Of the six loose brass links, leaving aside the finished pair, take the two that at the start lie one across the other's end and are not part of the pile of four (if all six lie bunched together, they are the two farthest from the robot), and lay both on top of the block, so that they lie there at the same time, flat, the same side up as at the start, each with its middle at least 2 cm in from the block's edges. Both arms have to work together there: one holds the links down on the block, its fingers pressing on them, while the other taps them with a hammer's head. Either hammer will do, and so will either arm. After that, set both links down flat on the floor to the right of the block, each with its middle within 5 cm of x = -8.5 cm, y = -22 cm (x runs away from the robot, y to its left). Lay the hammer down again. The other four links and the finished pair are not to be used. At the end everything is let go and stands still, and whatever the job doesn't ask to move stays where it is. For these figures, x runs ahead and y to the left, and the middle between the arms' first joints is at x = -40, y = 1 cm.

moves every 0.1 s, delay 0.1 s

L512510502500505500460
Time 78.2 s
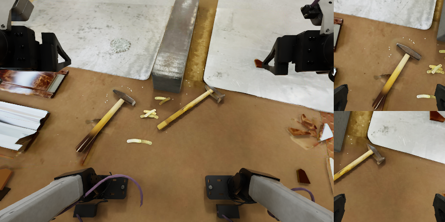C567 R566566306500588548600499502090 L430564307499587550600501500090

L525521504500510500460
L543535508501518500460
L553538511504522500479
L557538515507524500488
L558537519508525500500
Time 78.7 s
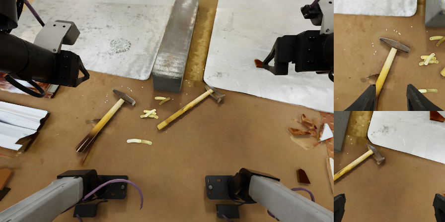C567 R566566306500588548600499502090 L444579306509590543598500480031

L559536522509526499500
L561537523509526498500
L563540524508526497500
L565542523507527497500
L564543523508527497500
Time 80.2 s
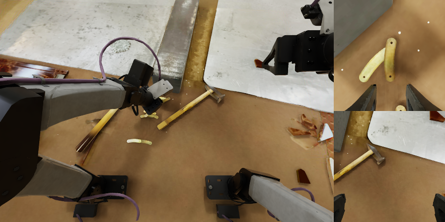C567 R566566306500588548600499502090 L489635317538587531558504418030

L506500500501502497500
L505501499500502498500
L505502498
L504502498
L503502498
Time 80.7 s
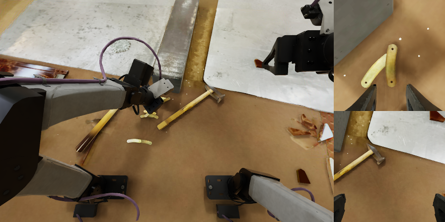C567 R566566306500588548600499502090 L490635317540586532557504418030

L501501499
hold
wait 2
L500503500499501500500
L501506501498501501500
L501507501
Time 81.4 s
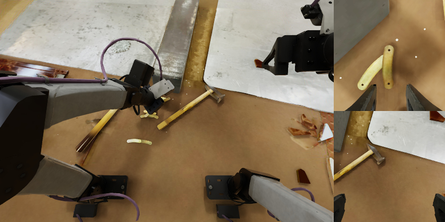C567 R566566306500588548600499502090 L491636317541586530556503417030

L502505503498501501500
L502501505
L503499506
L502496506
L502495506
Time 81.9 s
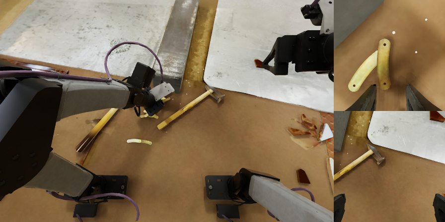C567 R566566306500588548600499502090 L491639316540588527555501416030

L502494507
L503494507
L502494507
L502495505
L500498502
hold
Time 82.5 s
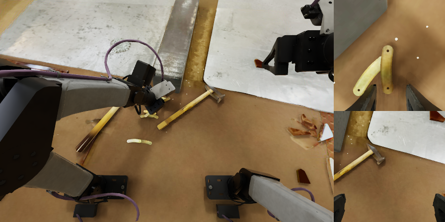C567 R566566306500588548600499502090 L492638317541587528554502416030

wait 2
L499503498
L498505498499500501500
L498507499
L498508499498500501500
L499507500
L499505501
L500503502
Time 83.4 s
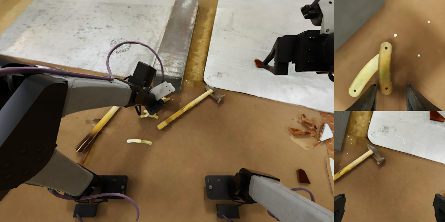C567 R566566306500588548600499502090 L491640317540588526554501416030

L500503502500500500500
L501502503
L500502502
L500502501
L499502501
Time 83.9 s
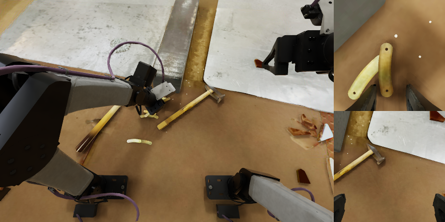C567 R566566306500588548600499502090 L492641317540588526554500416030

L499502501
L499502501
L499502501
L499502500
L499502500
L499502499
L498502499
L498502499499499501470
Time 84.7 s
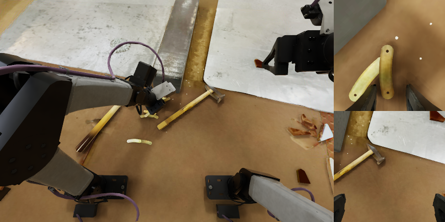C567 R566566306500588548600499502090 L492641318540588526554501416030

L498502499499499501470
L498502498499499501488
L498502497499499501488
L498502497499500501488
L500487503503499498490
L502472508507499496490
L502459507511500494490
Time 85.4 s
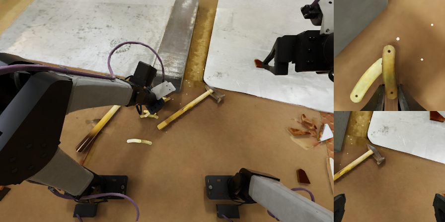C567 R566566306500588548600499502090 L492641318540588527554501416013

L502446505514500493490
L501435503516501492490
L500431501516501492490
L499429505514502494490
L498430508512503495490
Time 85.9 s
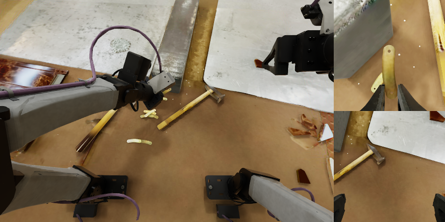C567 R566566306500588548600499502090 L492622319546579540554510417013

L500435521507503498490
L502439532504504500490
L503453544498504503490
L501473549492505505490
L500498547488505507490
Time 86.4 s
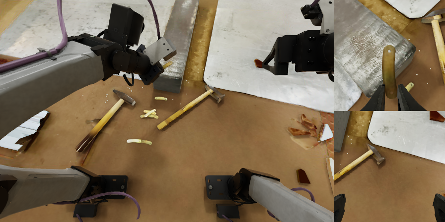C567 R566566306500588548600499502090 L493599333548576545553516417013

L499510543486505506490
L500515532488505505490
L501514527490504503490
L500512515492503502490
L501508509495503501490
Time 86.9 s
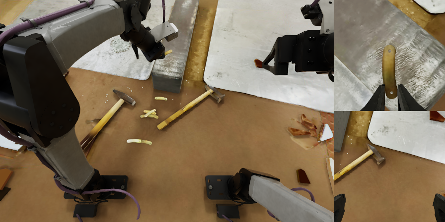C567 R566566306500588548600499502090 L493606352542585531550506414013

L501505502497503500490
L501501501498502499490
L501499502
L502498503
L502500502
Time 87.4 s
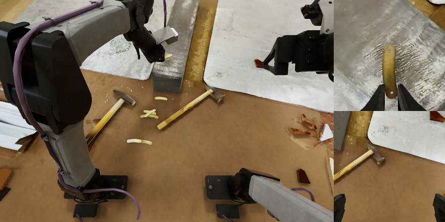C567 R566566306500588548600499502090 L493611353540588524549502413013

L502502502501501498490
L502505501500502498490
L502506501
L503508500500502499490
L502508499499501499490
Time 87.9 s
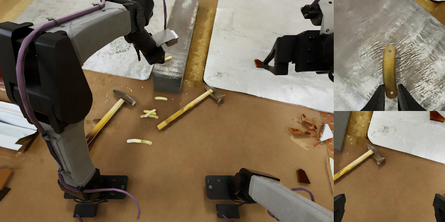C567 R566566306500588548600499502090 L493613352540589523548500412013

L503504501
L503504501
L503504501
L503504501
L503504501
L503504501
L502504501
L501504500
L501504499
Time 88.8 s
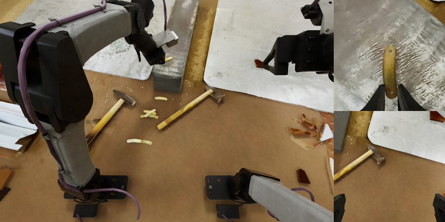C567 R566566306500588548600499502090 L493614353541588523548500412012

L500504499
L499504498
L499504498
L499497500501500500518
L500489503504500499518
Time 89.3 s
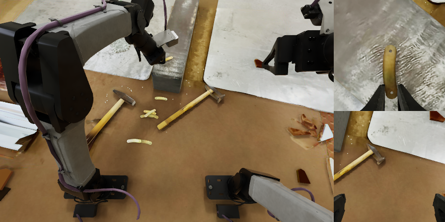C567 R566566306500588548600499502090 L494614353542588523548500412013

L499490503504500499515
L498490503503500500500
L498490502
L497490502
L497489500
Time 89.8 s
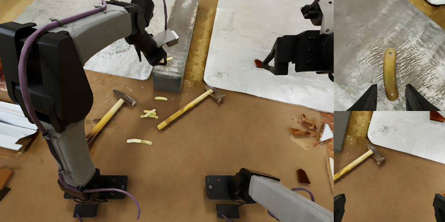C567 R566566306500588548600499502090 L494614353543587523547500412029

L497487497
L497480496504500500500
L497472495505500499500
R498503501499501500500 L496466488507502498500
R496506503499502501500 L496460482509504497500
R492515506498506502460 L496455471512508495525
R488522510497509503460 L498451466515511493525
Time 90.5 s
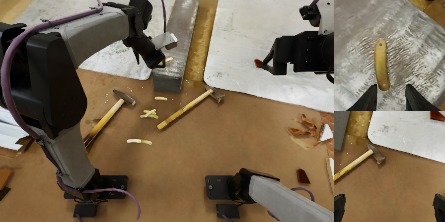C567 R566567306500588547600500501080 L493613348543587522545500411035

R483532515496514503479 L499457459517515491513
R481537520496519503500 L500463455519518490500
R476547526496526502500 L501479456519521490500
R475553530497532502500 L502491459519522490500
R473558534501538500500 L503505470517521490500
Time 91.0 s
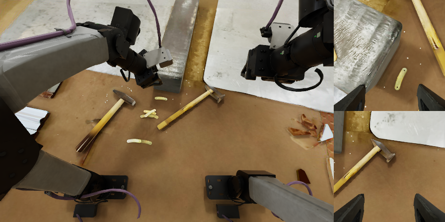C567 R555583311503593538599503487050 L490609327553582521528506404053

R474559536504542499500 L505513479514520490500
R477559535508544497500 L506521494510517491500
R481559534511544495500 L508526503507514492500
R486555529512541494500 L508533510502511494500
R490550526513537494500 L507535510499508496500
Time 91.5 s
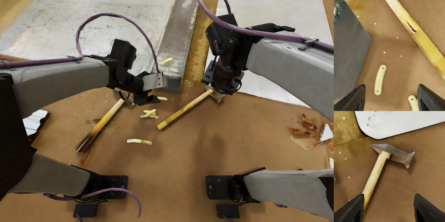C567 R542611321521593530585498448050 L490624318562578511508508401053

R495541520513531494500 L506524512499505497500
R498535515511526494500 L506512514501503497500
R502527509508519494500 L507500517503502496500
R504522505505514494500 L506495517503501496500
R506511503503509494500 L505492513503501497500
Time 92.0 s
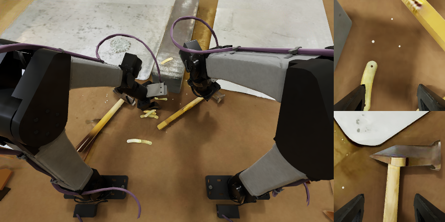C567 R538628327534589529565500424050 L490639318562579502503500400053

R506505500502505495500 L504489510503500497500
R505501499501503495500 L504487509504500497500
R505500499501502495500 L504487508503500497500
R505500497500501495500 L504487508503500497500
R505500497499501495500 L503487508503500497500
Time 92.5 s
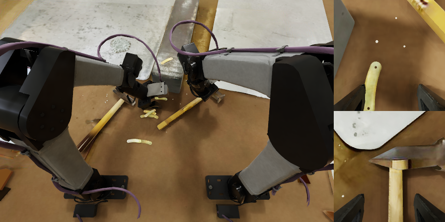C567 R538630328537588530560502420050 L491640319562578502503500400053

R504501497499500496500 L503488507503500497500
R504502496498500497500 L502490505502500498500
R503501497 L501492503
R502501497 L501493502
R501501498 L500494501
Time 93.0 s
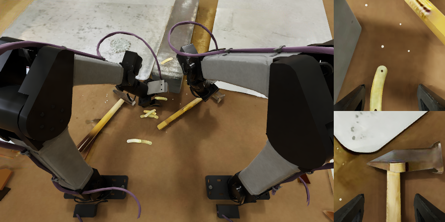C567 R539630328540587530560500420050 L491638321564577503503502400053

L500496500
L500497500
hold
hold
hold
